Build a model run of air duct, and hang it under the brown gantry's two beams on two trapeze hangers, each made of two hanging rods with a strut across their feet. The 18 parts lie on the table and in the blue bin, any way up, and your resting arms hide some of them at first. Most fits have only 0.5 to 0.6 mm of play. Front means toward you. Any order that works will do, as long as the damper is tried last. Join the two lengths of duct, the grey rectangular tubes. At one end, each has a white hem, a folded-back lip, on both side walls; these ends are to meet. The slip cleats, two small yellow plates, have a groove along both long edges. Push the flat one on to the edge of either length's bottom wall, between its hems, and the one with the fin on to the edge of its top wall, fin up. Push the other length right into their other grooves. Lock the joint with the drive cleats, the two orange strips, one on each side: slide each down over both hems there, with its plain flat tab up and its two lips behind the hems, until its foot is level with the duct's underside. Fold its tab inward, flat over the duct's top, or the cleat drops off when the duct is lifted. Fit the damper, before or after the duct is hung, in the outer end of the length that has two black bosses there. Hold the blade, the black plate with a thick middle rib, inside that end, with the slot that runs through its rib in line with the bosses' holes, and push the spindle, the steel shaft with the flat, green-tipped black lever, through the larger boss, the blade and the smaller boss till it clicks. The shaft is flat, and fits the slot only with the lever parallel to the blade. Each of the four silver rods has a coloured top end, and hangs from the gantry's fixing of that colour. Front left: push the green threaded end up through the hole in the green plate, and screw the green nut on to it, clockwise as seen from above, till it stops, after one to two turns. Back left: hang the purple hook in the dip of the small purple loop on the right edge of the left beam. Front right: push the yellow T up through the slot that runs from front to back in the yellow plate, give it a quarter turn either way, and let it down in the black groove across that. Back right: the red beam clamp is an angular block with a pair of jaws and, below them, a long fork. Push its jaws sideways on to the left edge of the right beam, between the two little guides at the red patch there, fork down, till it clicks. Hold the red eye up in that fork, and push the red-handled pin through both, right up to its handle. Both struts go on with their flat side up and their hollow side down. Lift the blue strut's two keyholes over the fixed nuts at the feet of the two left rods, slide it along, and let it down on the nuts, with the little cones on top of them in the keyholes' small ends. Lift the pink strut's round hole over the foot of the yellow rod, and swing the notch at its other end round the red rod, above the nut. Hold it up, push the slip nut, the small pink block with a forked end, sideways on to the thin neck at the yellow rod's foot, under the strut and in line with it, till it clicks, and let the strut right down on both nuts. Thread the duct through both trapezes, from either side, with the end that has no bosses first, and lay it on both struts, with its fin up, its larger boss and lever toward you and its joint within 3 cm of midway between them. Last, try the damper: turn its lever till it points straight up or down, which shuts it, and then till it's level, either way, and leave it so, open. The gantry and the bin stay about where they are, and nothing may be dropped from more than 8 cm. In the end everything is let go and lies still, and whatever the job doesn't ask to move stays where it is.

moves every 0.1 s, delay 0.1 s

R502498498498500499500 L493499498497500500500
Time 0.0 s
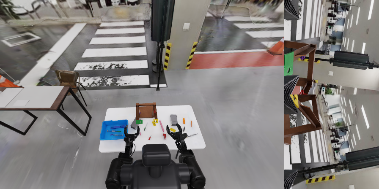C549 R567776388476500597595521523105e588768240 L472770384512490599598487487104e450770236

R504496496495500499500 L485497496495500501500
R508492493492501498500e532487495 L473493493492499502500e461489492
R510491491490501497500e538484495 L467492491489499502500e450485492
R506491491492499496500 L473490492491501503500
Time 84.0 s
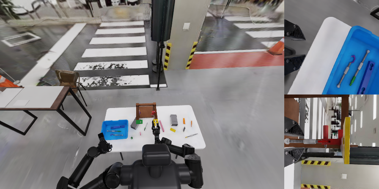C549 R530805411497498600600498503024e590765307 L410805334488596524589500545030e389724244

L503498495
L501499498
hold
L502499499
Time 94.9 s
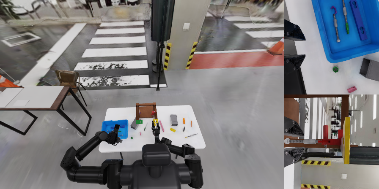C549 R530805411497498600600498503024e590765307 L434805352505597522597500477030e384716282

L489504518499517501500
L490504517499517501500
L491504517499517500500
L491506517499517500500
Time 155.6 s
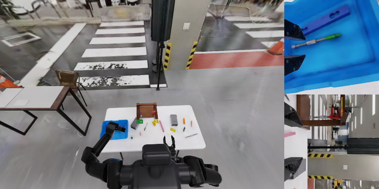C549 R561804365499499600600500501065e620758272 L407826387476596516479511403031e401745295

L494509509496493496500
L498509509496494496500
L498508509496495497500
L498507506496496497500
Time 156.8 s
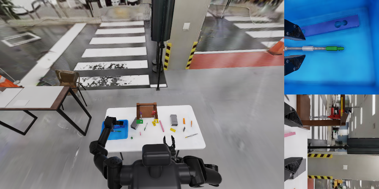C549 R561804365499499600600500501065e620758272 L404833395486599502496501400031e412747310

L502501499
L502501499
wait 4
L500503500
L500505500498500501500
L499510500496499501500
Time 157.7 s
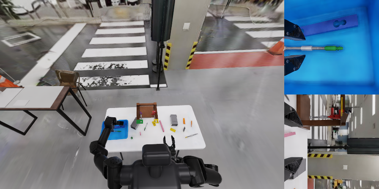C549 R561804365499499600600500501065e620758272 L405834394486599500496500400031e414747312

L498512501496499501500
L497513500497499501500
L497511500497499501500
L497507500
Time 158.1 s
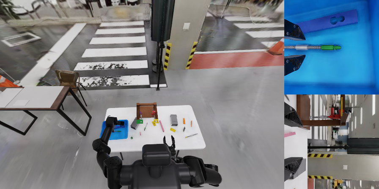C549 R561804365499499600600500501065e620758272 L405839394486599496497495400031e418747316

L496506501
L496507500
L498507500
L497505500
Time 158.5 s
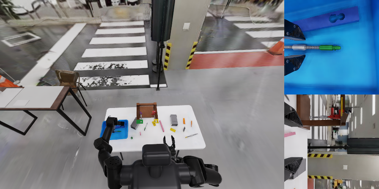C549 R561804365499499600600500501065e620758272 L405842394485599495497494400031e421746318

L497505500
L497505500
L498503500500500500469
L498501500500500500469
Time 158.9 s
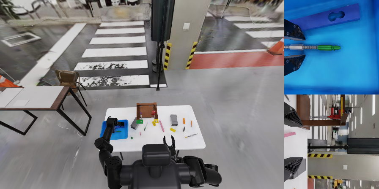C549 R561804365499499600600500501065e620758272 L405844394485599494497494400022e422746319

L498500501500500501478
L499500501500500501488
L499500501500500500488
L498500500500500500488
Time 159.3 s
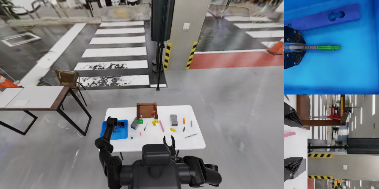C549 R561804365499499600600500501065e620758272 L405844394485599494497494400013e422746319

hold
hold
hold
hold
R494502500498498499475 L499495500
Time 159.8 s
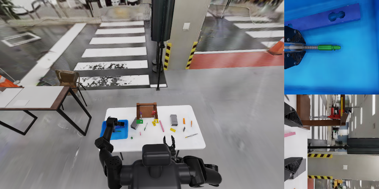C549 R561804365499499600600500501065e620758272 L404844394485599494497494400013e422746319

R488503501497496498475 L499490500
R476505502495492496480 L500481501
R467509503493488495492 L502477502
R478504502496492497500 L502484503
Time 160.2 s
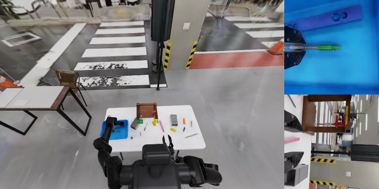C549 R552808366489507599599495512040e621757274 L404838393485599494498493400013e419746317

R479504502496493497500 L503490502
R470509503493490495500 L502491500
R473505503494491496500 L501491501
R474504503495491496500 L501495501
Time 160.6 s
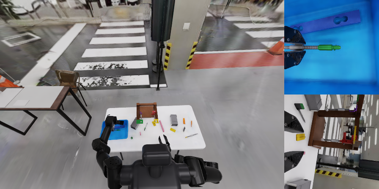C549 R542810367478515596597491523039e622756277 L404835394485599494497494400013e417746316

R468508502493488494500
R474504503494491496500
R474503504495491496500e498501505
R468509502493489495500e495503507
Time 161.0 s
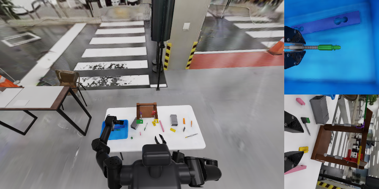C549 R531814367466526590591486539039e621756281 L404834394485599494497494400013e416745315

R474504503495492497500
R473503504495491496500
R468508503493488494500
R473503504495491496500
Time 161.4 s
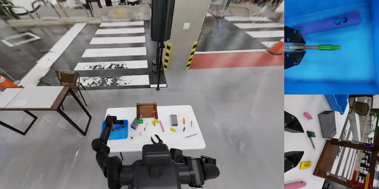C549 R519818368456538581583484553039e619757285 L404834394485599494497494400013e416745315

R473503505495491496500
R467508502493489495500
R473503504495491497500
R474504504495491496500
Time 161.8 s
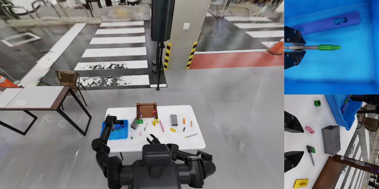C549 R509820369449546572576484563039e615758292 L404834394485599494497494400013e416745315

R470510503493489494500
R473504505495491496500e483505517
R475505505495491495500e481505517
R471510504493489494500
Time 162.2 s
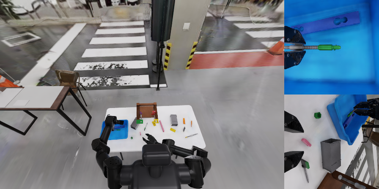C549 R497824369443557558563486576039e607760301 L404834394485599494497494400013e416745315

R475504506495492496500
R476506507496492496500
R470512503493489494500
R475507504495491495500
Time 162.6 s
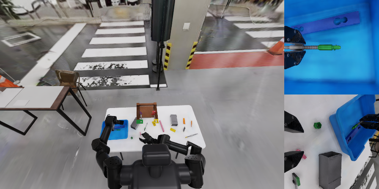C549 R486827370439565546552489584039e599760309 L404834394485599494497494400013e416745315

R476505506495491495500
R474511503493490494500
R475506506495491496500
R482507505496493496500
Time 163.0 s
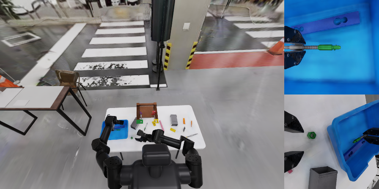C549 R475829371438572531539494592039e587758319 L404834394485599494497494400013e416745315

R486508504496494496500
R486505503497495497500
R491505503498496497500
R492505501498497497500
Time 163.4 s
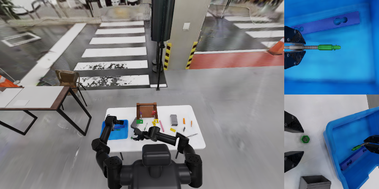C549 R468831372439576522531497595039e578755324 L404834394485599494497494400013e416745315

R495503502499498498500
R495503502499498498500
R495504502499498498500
R494503501499497498500
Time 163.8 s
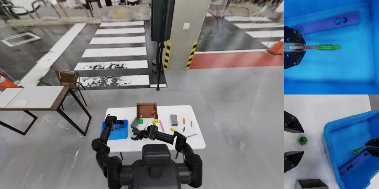C549 R465833372440578518527499596039e573753326 L404834394485599494497494400013e416745315

R495503501499497498500
R497502502
hold
hold
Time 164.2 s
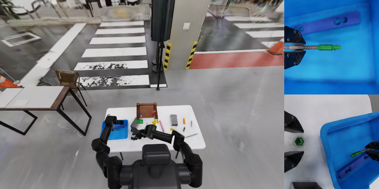C549 R463833372441579516525499597039e569752327 L404834394485599494497494400013e416745315

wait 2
R499503500
R498505500
R497509499
R496513499
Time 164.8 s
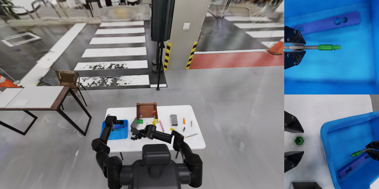C549 R463834373441579516525499597039e568753327 L404834394485599494497494400013e416745315

R496515499
R497514499
R498510499
R498508499
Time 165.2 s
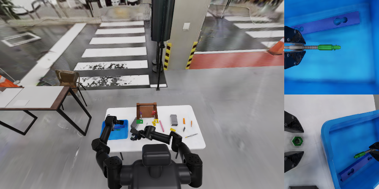C549 R461839373441579516525499597039e565753326 L404834394485599494497494400013e416745315

R498507500
R498508499
R498507499
R498507499
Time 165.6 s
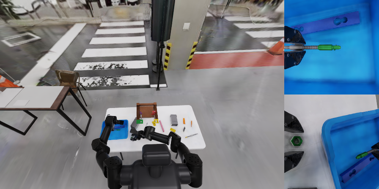C549 R460842373441579516525499597039e563754326 L404834394485599494497494400013e416745315

R498507500
R500505499499500500460
R500502498499500500460
R500501499500500500471
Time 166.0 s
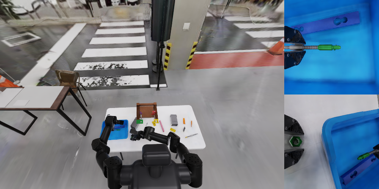C549 R459843373441579516525499597025e561754325 L404834394485599494497494400013e416745315

R500501499500500500479
R500501499500500500479
R500501500500501500479
hold
hold
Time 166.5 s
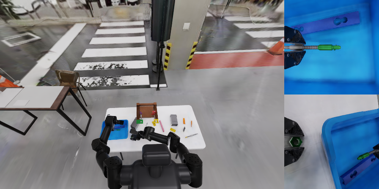C549 R459843373441579516525499597022e561754325 L404834394485599494497494400013e416745315

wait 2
R501497499
R501493499
R501483500
R500474502
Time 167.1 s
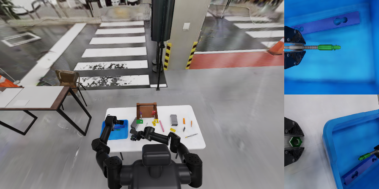C549 R460842372442580515526500597022e565754325 L404834394485599494497494400013e416745315

R508469501502502503490
R517470498503505505490
R527477494504507505490
R527480491504507506490
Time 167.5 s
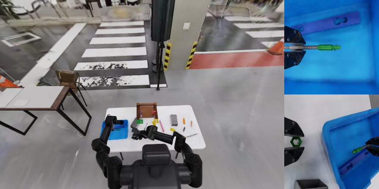C549 R466832372440577521531498595022e574755325 L404834394485599494497494400013e416745315

R526482490503506506490
R527483491503507506490
R528481492504508506490
R529483491504507505490
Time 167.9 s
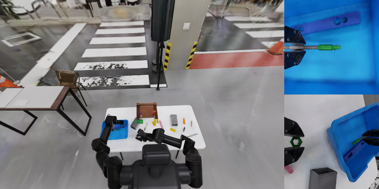C549 R478826369438572531541496591022e591757318 L404834394485599494497494400013e416745315

R528482491504507506490
R530482492504508506490
R530484491503508506490
R529483491504507506490
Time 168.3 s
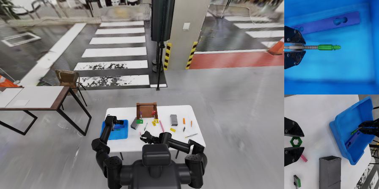C549 R491820366437565542552494586022e606757308 L404834394485599494497494400013e416745315

R530482491504508506490
R530483492504508505490
R530484491504507505490
R531483492504507505490
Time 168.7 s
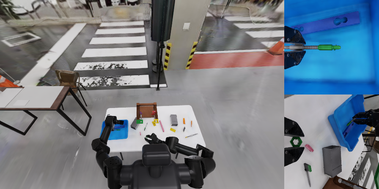C549 R505813363438557554562494578022e620753296 L404834394485599494497494400013e416745315

R531484492504508505490
R530483492504508506490e522485471
R531484490503508506490e521483472
R531485491503508505490
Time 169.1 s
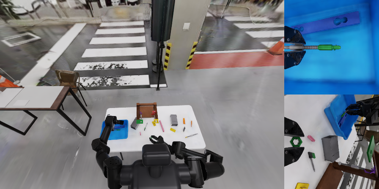C549 R519807360441550564571496570022e629746286 L404834394485599494497494400013e416745315

R531485492504508505490
R531484491504508505490
R531486491504507505490
R517491495502504503490
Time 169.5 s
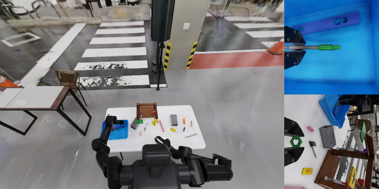C549 R530802358445543572578497562022e636738279 L404834394485599494497494400013e416745315

R515494496501503502490
R516489497503504503490
R518490496503504502490
R514493495502504502490
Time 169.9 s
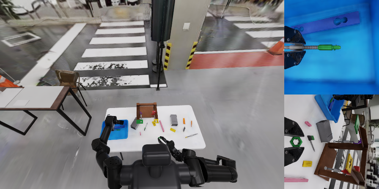C549 R538799356448538577582498557022e639732276 L404834394485599494497494400013e416745315

R511494497501503502490
R507496497
R506496499501501501490
R505495499501502502490
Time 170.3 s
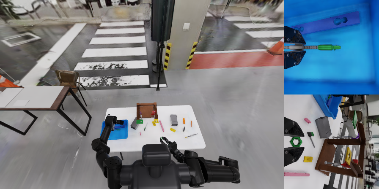C549 R542797355450536578584499554022e640729275 L404834394485599494497494400013e416745315

R506496499
R507496499501502501490
R507496499
R504498499
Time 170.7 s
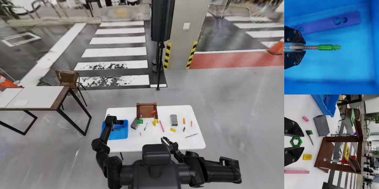C549 R544796354451535580585500552022e641728275 L404834394485599494497494400013e416745315

R502498500
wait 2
R500498501
R500498501
hold
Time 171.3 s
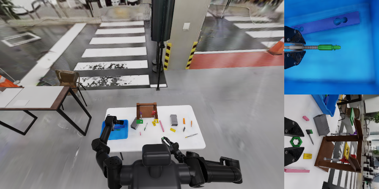C549 R545796354451535580585500552022e641726275 L404834394485599494497494400013e416745315

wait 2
R500498499500498499490 L504495498501498498490
R500496499500496497490 L508489496502497497490
R500493499499492494490 L515481493504495494490
R500490499498489493490 L522475491506493491490
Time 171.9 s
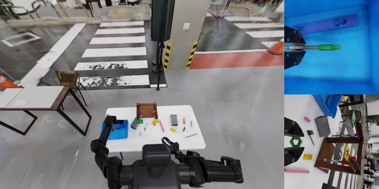C549 R545795353448538576582497557022e642723276 L407830392490599496502497400013e413746311

R501491500499492495490 L516481493505494493490
R501491500499492494490 L518482492504494493490
R500492497498489492490 L523479489505492491490
R500489501499490494490 L519481492505494492490
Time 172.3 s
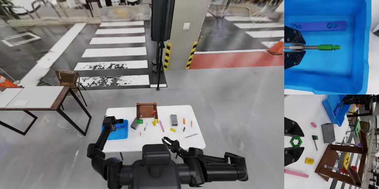C549 R545792352442546567572491569022e644713278 L415821389501600504514503401013e407748302

R500489500498490494490 L520482490505494492490
R500489499498488492490 L524480488506491490490
R500489501499490494490 L519484492505493492490e489498483
R500490501499490494490 L519485491505493492490e490499483
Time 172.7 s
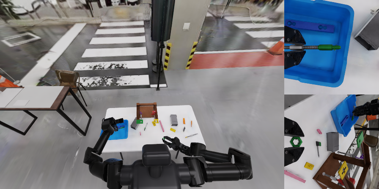C549 R545788351437553556560487579022e645704279 L423813386513598512525508403013e404749294

R500490499498487491490 L523482488507491491490
R500490502499491494490 L519487490505494493490
R499488502499491494490 L519489490505494492490
R500490498497487491490 L524486489507490489490
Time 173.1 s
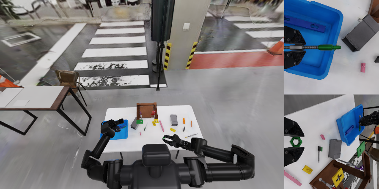C549 R546786350435562544546486588022e645700280 L430807383521595522536513408013e402751286

R499484502498485490490 L531485485507489487490
R499485502498485490490 L531486484507489487490
R498484502498484491490 L530489485508489487490
R498484503498485491490 L530492484508489487490
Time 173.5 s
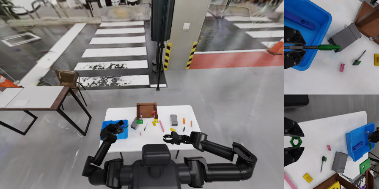C549 R546783349436572527525485596022e645701281 L441802378532588535551515415013e406757277

R498484504498486491490 L530495484507488487490
R497484503498485491490 L530496484507488487490
R496484503498485491490 L529498484507489487490
R496484502497485491490 L528500484507489487490
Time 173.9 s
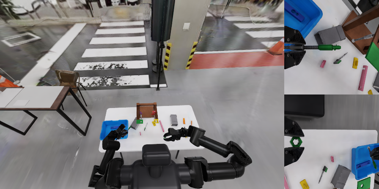C549 R546777348445583508498489599022e642714289 L455800372540575552569513428013e422768260

R495485501496485491490 L528504484507488487490
R496486503496485491490 L529506484507488487490
R496487502496485491490 L530509483507489487490e541496451
R497488502496485491490 L529511484507489487490e533489452
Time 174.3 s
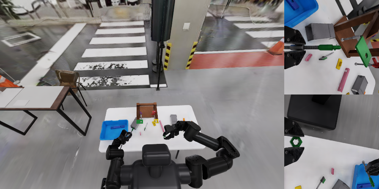C549 R545772348456589493477496597022e636722301 L465801368543562566580508441013e439772245

R496488502496485491490 L527515492506493488490
R496488503496485490490 L529518501506496488490
R496489503496487491490 L526516515507501490490e499502504
R496490504496488492490 L525513522507505491490e481506520
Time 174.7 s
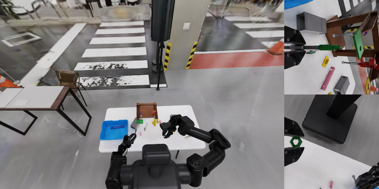C549 R544768348471594479457507590022e629721314 L476804368546546576585500448013e449770235

R497492503497490494490e488482522 L516509523506505494490
R496492504497490494490e488478521 L517505525506506493490
R498491505497490492490 L518502529508507493490e482508535
R497492503497491493490 L515501528508506494490e477505534
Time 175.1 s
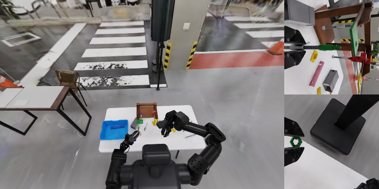C549 R543764349485594471445516582022e623715324 L484806378557532576581497441013e444773244

R495491504496489493490 L513501527508507495490
R493489505495487492490e477462525 L516498530510508494490
R496492506497492494490 L509499521506505496490e491502530
R496492509497492493490 L506500513503503497490e487499521
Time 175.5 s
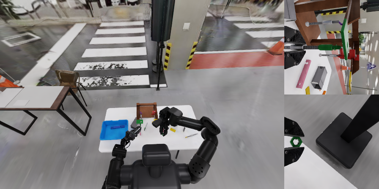C549 R541760350500593464434527570022e613704333 L489805390566517573574499433013e439775259

R491491508494487491490e467462521 L505499510504503498490
R483488515494485491490 L505500507503502499490
R480488522494487491490 L502501503
R476492524494492495490e447468516 L502501500e490497503
